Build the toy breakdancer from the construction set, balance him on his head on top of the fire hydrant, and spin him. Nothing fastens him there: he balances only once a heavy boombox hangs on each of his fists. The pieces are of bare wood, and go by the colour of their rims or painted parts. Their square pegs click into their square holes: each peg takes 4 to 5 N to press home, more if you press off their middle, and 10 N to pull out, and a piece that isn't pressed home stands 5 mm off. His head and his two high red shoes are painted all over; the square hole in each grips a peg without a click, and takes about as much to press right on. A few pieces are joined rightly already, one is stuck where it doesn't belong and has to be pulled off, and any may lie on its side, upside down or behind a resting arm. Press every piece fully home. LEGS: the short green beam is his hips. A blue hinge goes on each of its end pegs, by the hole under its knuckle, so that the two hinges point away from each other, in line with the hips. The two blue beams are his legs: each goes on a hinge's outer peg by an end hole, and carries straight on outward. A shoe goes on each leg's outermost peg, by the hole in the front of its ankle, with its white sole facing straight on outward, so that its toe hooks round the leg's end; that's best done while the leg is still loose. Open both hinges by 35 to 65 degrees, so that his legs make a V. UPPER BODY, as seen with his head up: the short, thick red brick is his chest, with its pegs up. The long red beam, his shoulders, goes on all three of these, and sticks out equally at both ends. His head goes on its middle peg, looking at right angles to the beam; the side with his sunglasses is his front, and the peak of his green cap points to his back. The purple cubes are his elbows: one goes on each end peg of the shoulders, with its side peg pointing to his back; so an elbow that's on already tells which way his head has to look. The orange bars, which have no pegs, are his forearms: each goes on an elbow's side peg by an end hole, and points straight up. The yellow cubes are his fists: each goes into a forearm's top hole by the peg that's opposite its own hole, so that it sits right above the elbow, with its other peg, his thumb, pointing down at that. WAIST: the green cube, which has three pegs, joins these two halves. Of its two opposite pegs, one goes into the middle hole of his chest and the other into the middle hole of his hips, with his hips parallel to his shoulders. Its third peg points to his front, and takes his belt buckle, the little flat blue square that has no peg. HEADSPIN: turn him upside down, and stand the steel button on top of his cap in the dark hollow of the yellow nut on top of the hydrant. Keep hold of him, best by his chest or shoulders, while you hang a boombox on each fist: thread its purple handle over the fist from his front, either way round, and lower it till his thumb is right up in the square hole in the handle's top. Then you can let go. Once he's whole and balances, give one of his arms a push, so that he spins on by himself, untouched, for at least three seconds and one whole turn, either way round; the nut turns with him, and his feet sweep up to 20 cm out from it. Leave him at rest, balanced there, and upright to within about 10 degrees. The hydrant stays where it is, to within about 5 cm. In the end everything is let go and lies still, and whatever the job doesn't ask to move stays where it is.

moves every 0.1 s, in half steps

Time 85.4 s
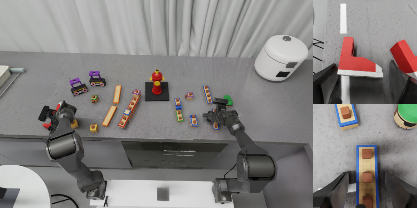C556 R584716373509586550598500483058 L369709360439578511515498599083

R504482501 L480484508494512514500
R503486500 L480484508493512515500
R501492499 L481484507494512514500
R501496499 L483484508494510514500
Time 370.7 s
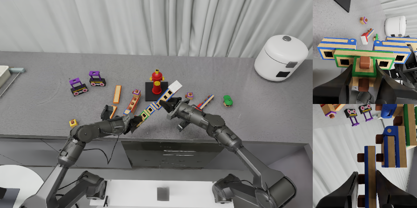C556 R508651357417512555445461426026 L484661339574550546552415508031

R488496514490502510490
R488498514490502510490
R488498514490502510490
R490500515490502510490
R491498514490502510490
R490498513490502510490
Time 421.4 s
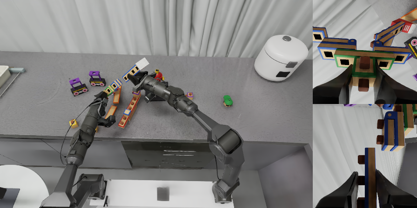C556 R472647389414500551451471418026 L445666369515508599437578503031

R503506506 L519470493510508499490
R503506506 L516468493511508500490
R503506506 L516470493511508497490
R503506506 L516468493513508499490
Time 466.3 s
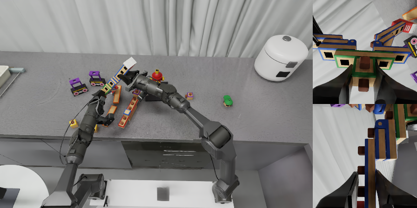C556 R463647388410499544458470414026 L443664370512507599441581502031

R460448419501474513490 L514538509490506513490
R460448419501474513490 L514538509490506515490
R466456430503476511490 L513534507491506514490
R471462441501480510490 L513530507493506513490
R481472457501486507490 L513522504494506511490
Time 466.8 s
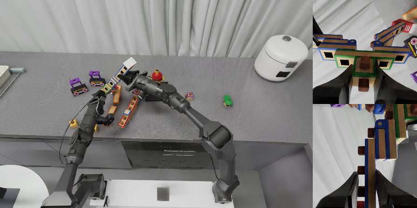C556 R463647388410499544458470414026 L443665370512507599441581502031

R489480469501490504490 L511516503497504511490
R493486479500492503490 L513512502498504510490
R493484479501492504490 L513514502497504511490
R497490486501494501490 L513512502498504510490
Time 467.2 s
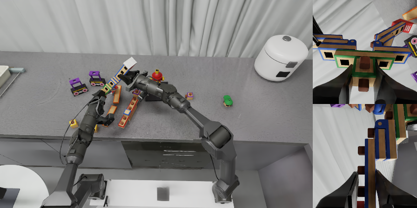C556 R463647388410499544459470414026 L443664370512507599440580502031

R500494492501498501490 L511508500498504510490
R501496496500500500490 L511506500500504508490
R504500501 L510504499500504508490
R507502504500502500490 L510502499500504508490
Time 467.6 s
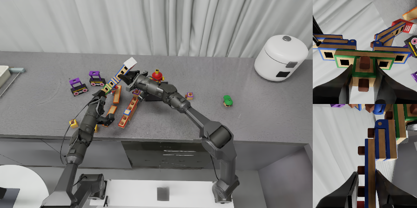C556 R463647388410499544459470414026 L443664370512507599440580502031

R508504509500502497490 L510502499501504507490
R507506510500504497490 L510498499501504507490
R510506513 L509498497501504507490
R508506511 L509496497501504507490
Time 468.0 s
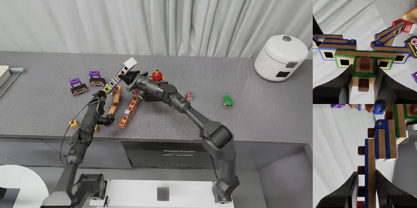C556 R463648388410499544459469414026 L443665369513507599441580502031

R508506511 L507496499503504509490
R508504511 L507496499503504509490
R508504511 L507494499503504509490
R508504511 L507494499503504509490
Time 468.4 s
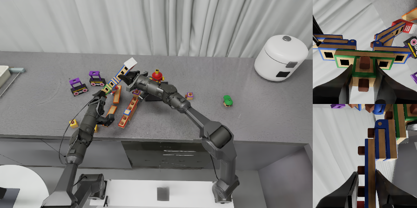C556 R463648388410499544459469414026 L443665369513507599441580502031

R508504511 L507494499503502509490
R508504511 L508494500503502509490
R508504511 L508494500503502509490
R508504511 L507496499503502509490
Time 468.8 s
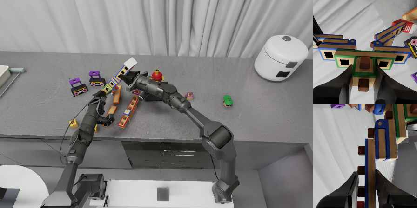C556 R463648388410499544459469414026 L444665369513507599441580502031

R508504511 L507496499503502509490
R507504510 L507496499503502509490
R507504510 L507496499503504509490
R507504510 L507496499503504509490
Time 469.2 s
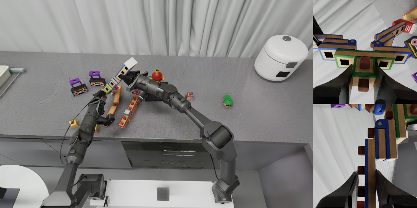C556 R463648388410499543459469414026 L444665369513507599441580502031

R507504510 L507496499501502507490
R507504510 L507496499503502509490
R507504510 L507496499503502509490
R507504510 L507496499503502509490
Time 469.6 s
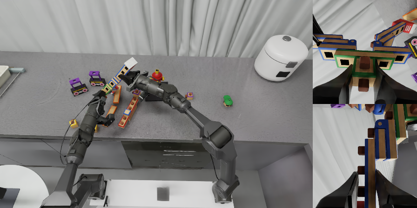C556 R463648388410499544459469414026 L444665369513507599441580502031

R507504510 L507496499503502509490
R505506511 L507498499501502507490
R504506510 L507498499500504508490
R504506510 L507498499500504508490
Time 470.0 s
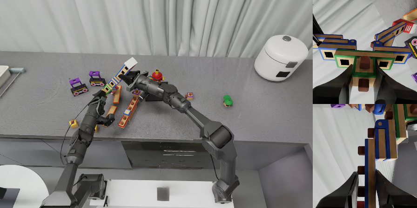C556 R464648388410499544459469414026 L444665369513507599441581502031

R504506510 L506498500501502507490
R506504509 L506496500503502509490
R507502510 L506494500503502509490
R504502510 L506496500503502509490
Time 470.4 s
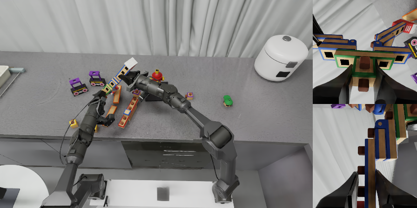C556 R464648388410499544459469414026 L444665369513507599441580502031

R504502510 L506496500503502509490
R505506514496498501490 L506496500504504507490
R505510517491494506490 L506498500506504506490
R505516520483486511490 L503502500506506503490
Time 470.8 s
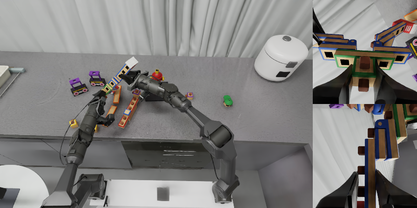C556 R464648389409498541462466414026 L444664369514505599441581504031

R502522523477480517490 L501506501506506503490
R501526524473476518490 L501508504507506502490
R500528523471474519490 L503508506507506502490
R498526521470474521490 L501506507507506502490
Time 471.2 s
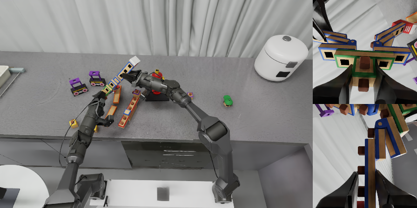C556 R464651392405494530477451416026 L444666369517502599443582508031

R497524517471472522490 L501506507510506502490
R496522513471472522490 L500504506510506502490
R494520508471472522490 L500504506510506502490
R493516504474474522490 L500502506508506500490
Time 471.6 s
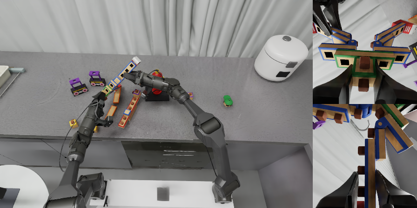C556 R464655396403487519493436424026 L443667370519498598446583512031

R494512500477476519490 L501502507508506500490
R493508496483478517490 L503500506507504502490
R493504493486482514490 L501498504507504502490
R495500489488484511490 L501498504506502503490
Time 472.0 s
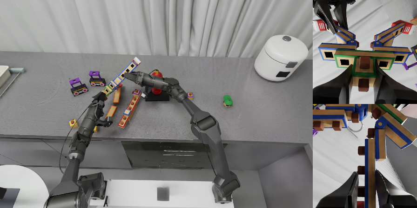C556 R464658397403482513504429430026 L443668370522496598447584515031

R493496487493488510490 L501498504506502503490
R495494486494490508490 L500496503
R495494486496490507490 L500496503
R495492486496492507490 L500496503
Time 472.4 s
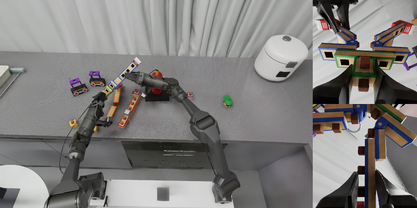C556 R464658398403480512507427432026 L443668370522495597447583516031

R495492486497492506490 L500498503
R493492484497492506490 L499498504
R493492484497494506490 L500498503
R495492486499494504490 L500498503
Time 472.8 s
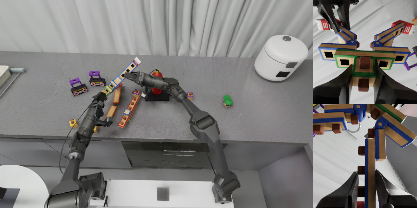C556 R464658398403480511507427432026 L443668370522495597447583517031

R495494486499494504490 L499498504
R495492486499494504490 L499498504
R493492484499494504490 L500500503
R493492484497494506490 L501500504
R495494486499494504490 L501500504
R495494486499494504490 L500500503
R495494486499494504490 L499500504
R493494484499494504490 L500500506
R495492486499494504490 L501498504
R495494486499494504490 L500500503
R493492484497494506490 L499500504
R493492484499494504490 L499498504
R495492486499494504490 L500498503
R495492486499494504490 L500500503
R495492486497494506490 L499500504
R493492484497494506490 L500498503
R493492484499494504490 L500498503
R495492486499494504490 L499500504
R495492486499494504490 L499500504
R495492486499494504490 L500498503
R496486484497494506490 L494502506500498500490
R497480486498494507490 L490508507499496499490
R500476486497496508490 L486510508497494500490
R502470484498496510490 L481514510496492499490
R503466486498496510490 L479518510494490497490
R505466485498496510490 L477518511493490498490
R505466485498496510525 L479518510493490498490
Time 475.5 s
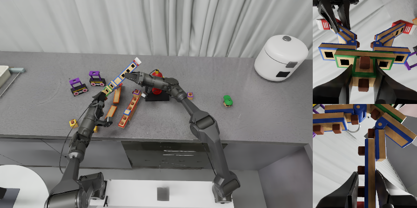C556 R464658398403479511508427432028 L443668370522494597447583517031

R503466486498496510525 L479518510493490498490
R505466485498496510520 L479518510493490498490
R505466485498494510500 L479518510493490496490
R503466486497494508500 L479518510493490496490
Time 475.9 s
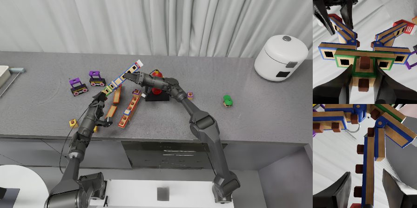C556 R464658398403479511508428431049 L443668370522494597445582517031

R503464486496496510500 L479518510493492496490
R504466487497496508500 L479518510492492494490
R504470487497496508500 L479518510493492493490
R504470487497496508500 L480516508493492493490
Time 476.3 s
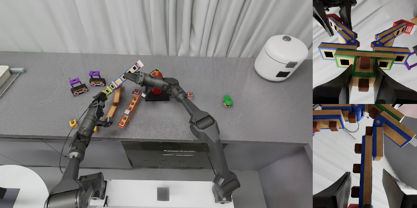C556 R464658397403479511508428431049 L443669370523495597445582517031

R504468487497496508500 L479514510494490494490
R504470487497496508500 L479514510494490494490
R504470487497496508500 L477514508494490494490
R504470487497496508500 L479516510493490493490
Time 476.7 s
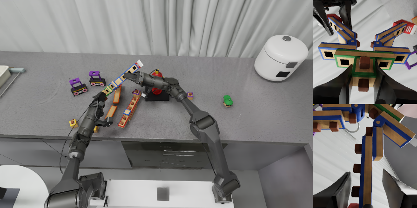C556 R464658397403479511508428431049 L443668371522494597445582517031

R504470487497496508500 L479516510493490493490
R504470487497496508500 L480516508493492493490
R503472489497496508500 L480516508493492496490
R503478492496498507500 L479516510492492494490
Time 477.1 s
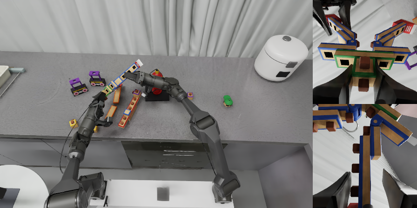C556 R464656397403478510510428432050 L443668370522494597446582518031

R502482493497498506500 L479518510493490496490
R502484493 L479518510493490496490
R500484494 L477518508493490498490
R500484494 L479518510492490497490
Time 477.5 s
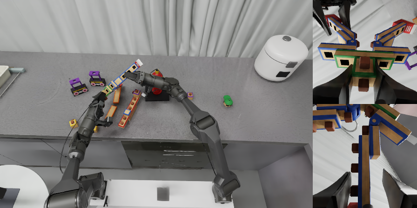C556 R464656397403477510510427432050 L443668370522494597446582518031

R500486494 L479518510493490496490
R500486494 L479518510493490496490
R500486494 L479518510492490497490
R500486494 L479518510493490496490
R500486494 L477518508493490496490
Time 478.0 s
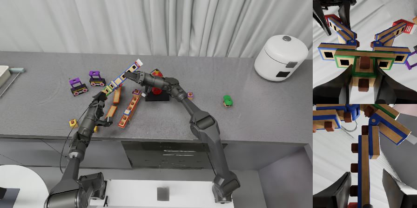C556 R464656397403477510510427433050 L443668371522494597446582518031

R500486494 L479518510492490497490
R500488494 L479520510490492496490
R500490494 L479520510492492494490
R499492496 L477518508493490496490
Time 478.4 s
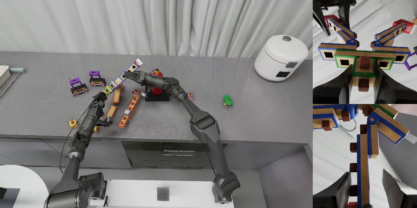C556 R464655397403476510511427433050 L443668370523494597447583518031

R499492496 L479518510493490498490
R499494496 L479518510493490498490
R499494496 L477518508492490497490
R499494496 L477518508492490497490
R499494496 L477518508492490497490
R517498495 L467512512492488489490
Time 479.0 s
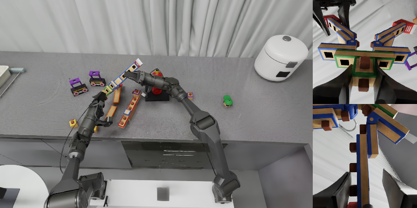C556 R464655396403476510511427433050 L443668370523494597447583518031

R533504494 L457506513492484480490
R561502488501502501500 L445498515492480469490
R585498487501504501500 L429488516494476459490
R585466482499512501500 L419480517494474450490
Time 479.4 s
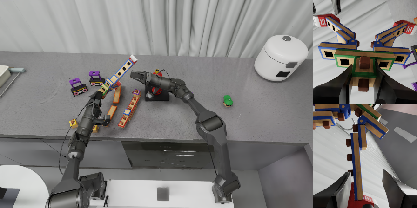C556 R474652393404475511512427433050 L439666371517493598457589514031

R574442479496518501500 L421476516497476448490
R563428470494522503500 L423476513498478446490
R557428470491524503500 L425476511500478448490
R560442470489524503500 L423476510501478446490
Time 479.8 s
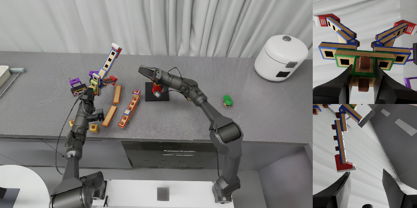C556 R484634384406471520508428431050 L432661372507489599479597512031

R561456471484526501500 L423474507502478448490
R566470470482526501500 L422476506504478446490
R567478469482526501500 L422476503504480446490
R573492469480526502500 L422476500505482448490
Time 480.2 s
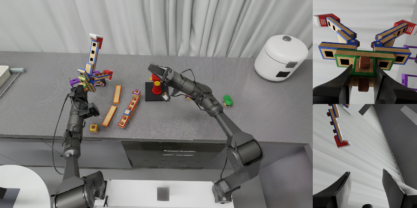C556 R497620373411467532502427432050 L424655373496485599503599515031

R576502469477528502500 L424476499507482446490
R579520484473532501500 L426476499508482448490
R581534500470536501500 L427476496508484448490
R577554531467538501500 L422480494509484446490
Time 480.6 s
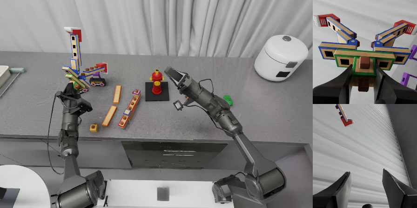C556 R512613363420464549497422437050 L416650372486482597526594521031

R570568555463538499500 L421488496509484446490
R562580576462538498500 L419504500508484448490
R559588587460536496500 L415514501505482448490
R556592590460536496500 L412530504504482446490
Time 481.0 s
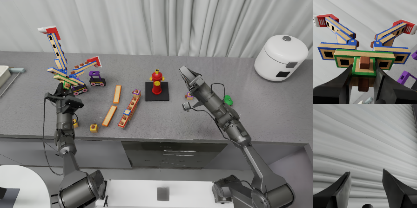C556 R525616367434469568490414450050 L406650372476483596547584526031

R556594587460534496500 L409540504502482448490
R558598580459534495500 L407554504501480449490
R559598576461534494500 L407562504501480449490
R561600569461532494500 L409568501502480451490
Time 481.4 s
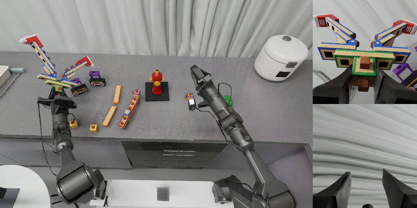C556 R538623373450479584486406468050 L394658374465492593565570531031

R562602565462532495500 L412572496501480452490
R564604558462530495500 L415574490502478453490
R563606553462530492500 L418574484504476455490
R561606546461530494500 L420574480504476455490
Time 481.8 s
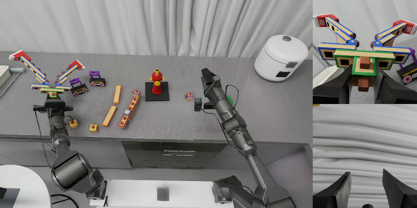C556 R551632376467492594488402487050 L382670374455503589577552538031

R561608541461530491500 L423572477505476456490
R564610535461528491500 L427572473506476458490
R566610531459528489500 L430572470508474459490
R565610524459526489500 L430572465508474459490
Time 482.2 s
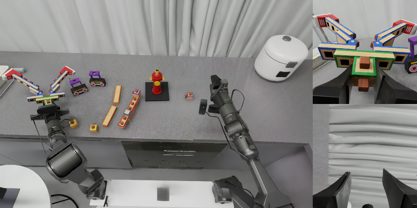C556 R562642375484508598492400507050 L371683371446514583582532548031

R562610518459524489500 L433570462508472462490
R561610511461524491500 L437570458509472463490
R561608508461524491500 L441570456508472465490
R555598508465522489500 L450566459506474469490
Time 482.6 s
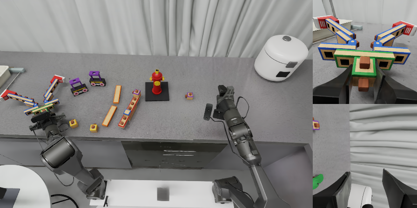C556 R572655371496526596499403526050 L362696366439525575579512560031

R548588509468520490500 L458560465505478473490
R539576512472514488500 L472550474500486483490
R534566515476512487500 L483542483497492489490
R528558520480508485500 L492530489497496494490
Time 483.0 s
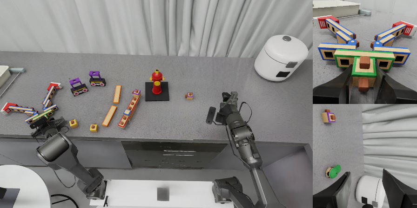C556 R577662367503537593505407537050 L358706363437533571575503566031

R524552524482506484500 L493520490497496497490
R519546529486504483500 L495508489
R515542530488502481500 L496506490497496500490
R515538533490502481500 L496504490
